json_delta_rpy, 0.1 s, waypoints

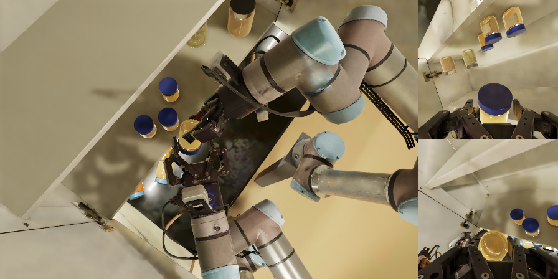R 359 112 857, 40 62 -67, 34 -79 -52, 52. L 356 124 834, 75 -66 6, 62 73 31, 77. Camera 233 227 1420, 14 -20 -97, -81 -59 0

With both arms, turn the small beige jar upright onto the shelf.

{"right": {"position": {"x": -0.4, "y": 0.0, "z": -1.2}, "rotation": {"roll": 0.2, "pitch": 0.3, "yaw": -0.3}, "grip": 0.14}, "left": {"position": {"x": 2.1, "y": -1.4, "z": -0.3}, "rotation": {"roll": 0.0, "pitch": 0.3, "yaw": 0.2}, "grip": 0.42}}
